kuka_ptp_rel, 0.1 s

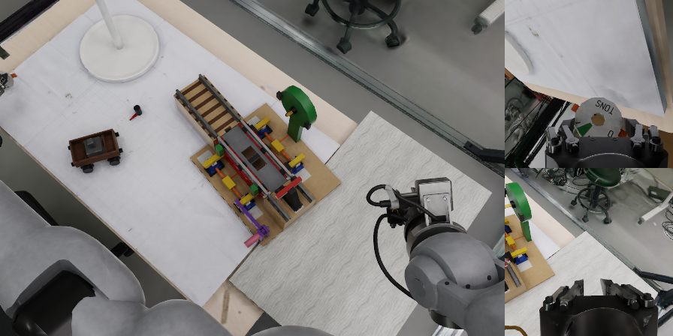R joints 76 69 -114 125 133 -7 28, 469 -5 246, 55 29 -78, 67 -71 21, 24. L joints 77 2 50 -61 -9 14 -49, 158 908 58, 66 57 -48, -75 43 -51, 70. Camera 91 35 1016, 29 24 -93, 64 -77 0

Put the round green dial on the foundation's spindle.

R: GRIP(24.7)
L: PTP_REL {A1 0.41, A2 1.64, A3 0.33, A4 -1.46, A5 -0.72, A6 -0.38, A7 -0.51}
L: GRIP(28.2)
